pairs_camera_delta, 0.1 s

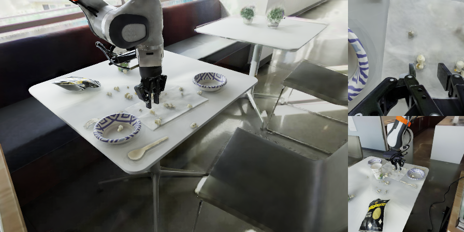R -77 -47 810, 0 82 57, 63 -44 64, 37. Camera 473, -2 -82 -58

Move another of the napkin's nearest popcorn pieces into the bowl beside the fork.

position x=-3 y=+24 z=+15 rotation rx=+0.6 ry=+2.7 rz=+0.4 grip=-1
